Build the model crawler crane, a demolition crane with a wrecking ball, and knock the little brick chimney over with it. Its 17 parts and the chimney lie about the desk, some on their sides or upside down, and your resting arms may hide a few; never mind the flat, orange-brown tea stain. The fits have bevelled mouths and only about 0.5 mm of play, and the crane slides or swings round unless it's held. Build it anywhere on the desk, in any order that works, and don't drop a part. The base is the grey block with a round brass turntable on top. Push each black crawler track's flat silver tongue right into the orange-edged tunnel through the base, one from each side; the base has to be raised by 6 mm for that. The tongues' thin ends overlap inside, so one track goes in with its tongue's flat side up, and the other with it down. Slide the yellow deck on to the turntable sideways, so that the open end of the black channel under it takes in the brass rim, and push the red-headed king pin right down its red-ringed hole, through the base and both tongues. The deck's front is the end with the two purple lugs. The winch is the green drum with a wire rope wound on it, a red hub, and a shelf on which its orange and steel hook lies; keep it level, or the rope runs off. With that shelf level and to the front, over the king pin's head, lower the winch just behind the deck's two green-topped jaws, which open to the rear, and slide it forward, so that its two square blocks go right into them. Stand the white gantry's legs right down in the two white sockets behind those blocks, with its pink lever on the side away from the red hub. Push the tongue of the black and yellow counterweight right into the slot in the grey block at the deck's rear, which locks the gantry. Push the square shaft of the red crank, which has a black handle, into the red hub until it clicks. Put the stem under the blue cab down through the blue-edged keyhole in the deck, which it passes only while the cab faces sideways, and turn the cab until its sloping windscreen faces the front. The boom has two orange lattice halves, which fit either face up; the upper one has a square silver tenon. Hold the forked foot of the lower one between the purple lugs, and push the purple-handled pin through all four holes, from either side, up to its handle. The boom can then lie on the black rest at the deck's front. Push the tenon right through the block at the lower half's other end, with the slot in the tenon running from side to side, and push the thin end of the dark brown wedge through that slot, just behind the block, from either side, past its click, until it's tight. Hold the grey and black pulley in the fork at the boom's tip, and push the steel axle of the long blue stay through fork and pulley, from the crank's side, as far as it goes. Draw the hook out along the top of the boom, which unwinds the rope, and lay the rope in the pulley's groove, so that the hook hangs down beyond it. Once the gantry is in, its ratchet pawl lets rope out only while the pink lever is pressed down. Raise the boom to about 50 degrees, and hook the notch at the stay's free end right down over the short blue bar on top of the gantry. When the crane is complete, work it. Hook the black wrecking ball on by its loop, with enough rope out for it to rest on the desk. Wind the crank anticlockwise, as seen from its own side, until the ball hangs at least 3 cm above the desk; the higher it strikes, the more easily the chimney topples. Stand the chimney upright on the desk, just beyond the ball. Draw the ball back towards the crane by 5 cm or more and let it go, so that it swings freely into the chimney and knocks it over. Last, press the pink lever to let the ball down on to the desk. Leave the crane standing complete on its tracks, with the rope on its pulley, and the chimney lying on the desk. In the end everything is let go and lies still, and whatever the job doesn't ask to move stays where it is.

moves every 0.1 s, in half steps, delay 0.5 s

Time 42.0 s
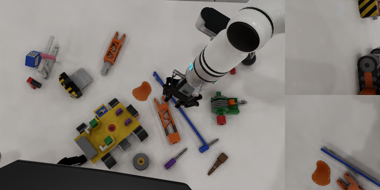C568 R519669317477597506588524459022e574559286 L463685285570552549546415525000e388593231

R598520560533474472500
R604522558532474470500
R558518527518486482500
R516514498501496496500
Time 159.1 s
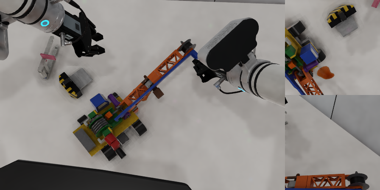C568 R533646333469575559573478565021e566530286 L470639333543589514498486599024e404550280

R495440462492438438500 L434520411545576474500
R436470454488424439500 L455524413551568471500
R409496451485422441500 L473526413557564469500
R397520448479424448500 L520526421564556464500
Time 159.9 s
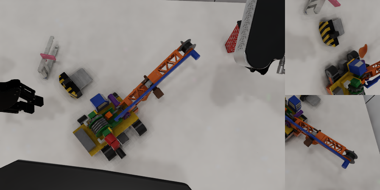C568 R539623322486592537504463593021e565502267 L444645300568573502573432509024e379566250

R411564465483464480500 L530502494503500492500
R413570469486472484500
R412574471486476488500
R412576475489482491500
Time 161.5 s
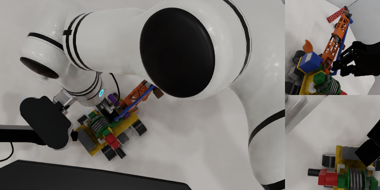C568 R478660305507599507429500570021e509545280 L463649290587548511548423458024e382587234

R504520498
R504520500
R502520500
R500514500
R502512502
R502512502
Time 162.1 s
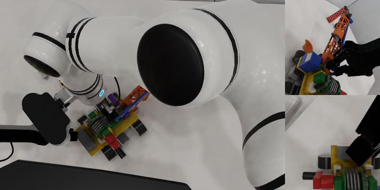C568 R478664307507600506434500575021e509549280 L463649290587548511548423458024e382587234

R500512502
R500512502
R502508502500500500486
R502504500500500500486
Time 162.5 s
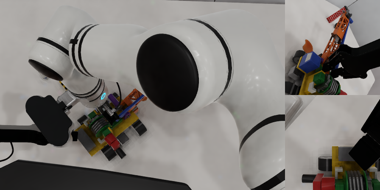C568 R478667307507600506434500575021e509552279 L463649290587548511548423458024e382587234

R500502502502500500492
R500502502502500500494
R500500502500500500494
R500500502500500500494
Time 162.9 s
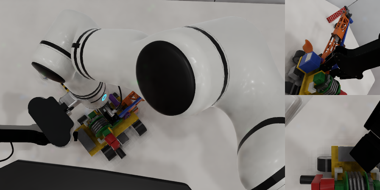C568 R479669307507600506434500575015e509554279 L463649290587548511548423458024e382587234

hold
hold
hold
R502488502
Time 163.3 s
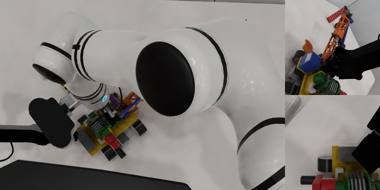C568 R479669307507600506434500575014e509554279 L463649290587548511548423458024e382587234

R502476504
R509468511
R514468514
R523470523
R530470529500502500490
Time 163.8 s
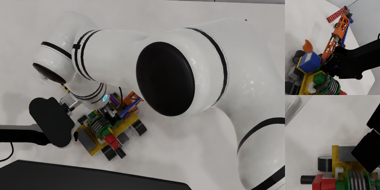C568 R479669306507600506434500575014e509553280 L463649290587548511548423458024e382587234

R536470532
R540472533502502498490
R543472535
R542472533502502498490
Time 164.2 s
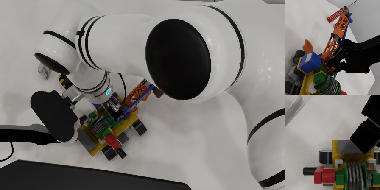C568 R482663309507600506434500575014e512548282 L463649290587548511548423458024e382587234

R545474535503504496490
R544476533503502494490
R542476533503500494490
R544476533503502494490
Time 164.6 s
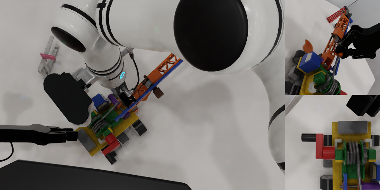C568 R489658315508599507434500575014e517543284 L463649290587548511548423458024e382587234

R544476533505502493490
R544476531505502493490
R542478531503500496490
R544478533503500496490
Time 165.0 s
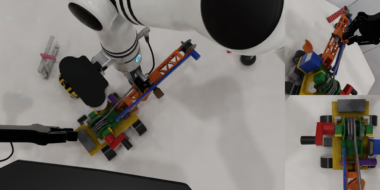C568 R496654321511599509435500576014e520541286 L463649290587548511548423458024e382587234

R546476532505502493490e510486501
R544476531505502493490e506486499
R538476530503500494490
R540478529503500494490
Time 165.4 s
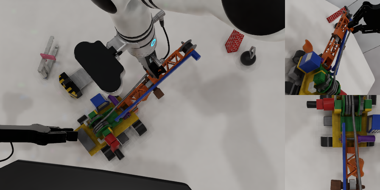C568 R505649328515598513435500576014e524538287 L463649290587548511548423458024e382587234

R528486517
R513494504
R504498498
R504498498
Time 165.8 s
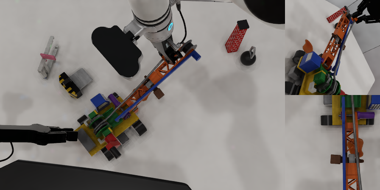C568 R513645335519597516435500576014e526535287 L463649290587548511548423458024e382587234

R504498498
R504498498
hold
hold
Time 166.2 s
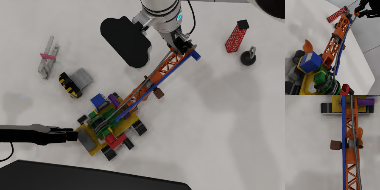C568 R516643338520596518435500576014e527535287 L463649290587548511548423458024e382587234

hold
R518500512
R533500524502500500490
R542500529
R542500531504500500490
R542500531
R540502531504502500490
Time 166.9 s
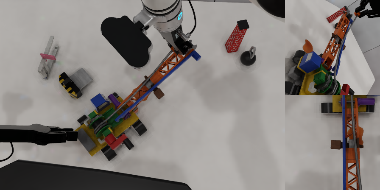C568 R517643338520596517435500576013e528535288 L463649290587548511548423458024e382587234

R538508530504502501490
R534514530
R532522528505500505490
R525528523505500507490
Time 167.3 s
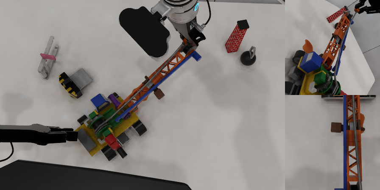C568 R525643344521596519435499576013e533536289 L463649290587548511548423458024e382587234

R523530521503500508490
R523532523503500508490
R516536518503498510490
R512538513501498510490
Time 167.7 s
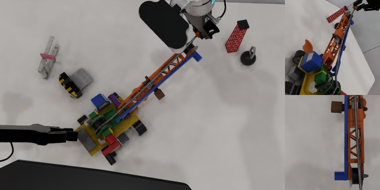C568 R532646349519596521435497576013e537539291 L463649290587548511548423458024e382587234

R509538511501500510490
R505540507501500512490
R499542504501498512490
R503540506503498512490
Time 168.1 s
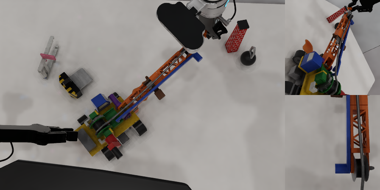C568 R537652353514596522434492575013e543544292 L463649290587548511548423458024e382587234

R498540502503498512490
R498538500501498512490
R496536500501498512490
R496536499503500512490
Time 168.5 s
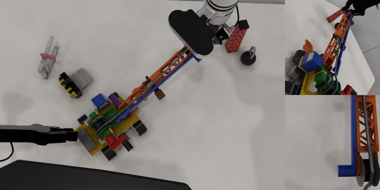C568 R538660354507597523434487574014e548549293 L463649290587548511548423458024e382587234

R491536495503498510490e512520497
R491534495503498510490e510522497
R494522497503500508490
R498508500
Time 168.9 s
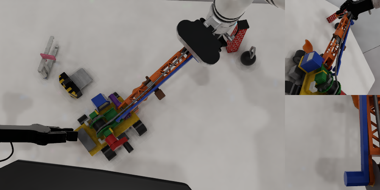C568 R538667354498597524434481572014e552555292 L463649290587548511548423458024e382587234

R497500504
R499498506
R499498504
R497498504
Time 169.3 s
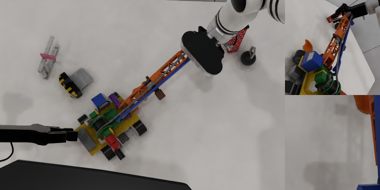C568 R537674353492596525434476571015e555558292 L463649290587548511548423458024e382587234

R499500504
R499500504
hold
hold
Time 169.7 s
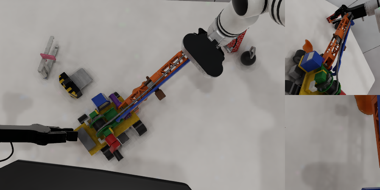C568 R537674353492596526434475571015e555559292 L463649290587548511548423458024e382586233

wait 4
R500504496498500498490 L484512520512490515500
R499508494496500497490 L469524542524482529500
R497512490496500497490 L456530550531480536500
R497514488496498497490 L454530552533480536500
R499510490496498497514 L455530556535480536500
R501506492496500499514 L455528558537480536500
R505490491498500500511 L454526564540480531500
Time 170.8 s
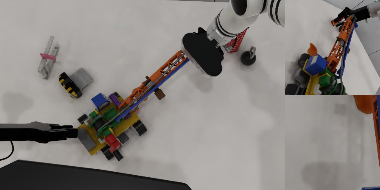C568 R537674353493596525434476572015e554560292 L461651295581555521558431456024e381585231

R511476493 L450522571544482529500
R518442500 L454526570541480523500
R520416501 L458536564541478519500
R513396494503508510500 L461540559537476509500
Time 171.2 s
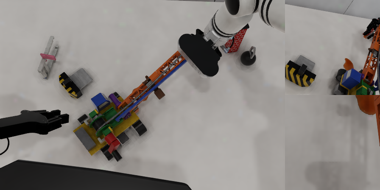C568 R536675353494597524434478572025e553560292 L452659306560566546579459454024e380584224

R506386483504514520500 L460536565537472503500
R500398466504520536500 L453530576536470501500e572560527
R494414454506526548500 L461528575534468498500
R507446441500530550500 L491518541520484499500
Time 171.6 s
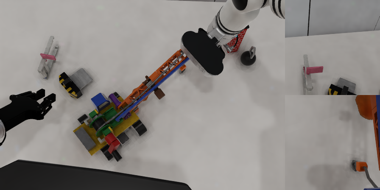C568 R537666350493597523434479572027e558551291 L441664321539557572591490459024e386592220

R509466440496530551500e618508427 L514502514508496497500
R512488434490530550500e611542422 L506494503
R507498429486530552500
R512532422482526551500
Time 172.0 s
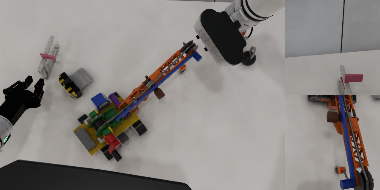C568 R533647343472592527450462578027e573536284 L428672334519537591598500479024e398603221

R510562416478524551500
R502596433481516539500
R496618448483510526500
R486570471492504515500
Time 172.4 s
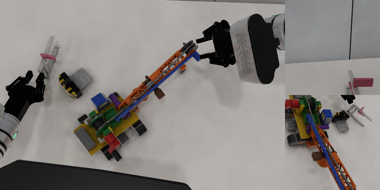C568 R529639333444576533481449584027e595543270 L430673336518534592598500481024e404606224

R484522482495500509500
R491498495
R498500496
R495498495
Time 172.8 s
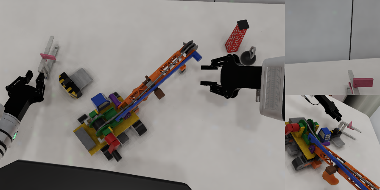C568 R532655323430562534504455589027e604563257 L430673336518534592598500481024e404606224

R495498495
R498498496
hold
hold
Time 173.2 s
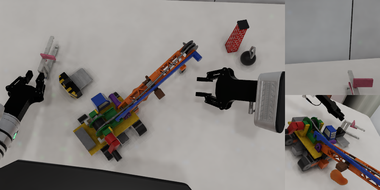C568 R530658321428561534506457590027e602570256 L430672336518534592598500481024e404606224

hold
hold
L503514510
L504524520
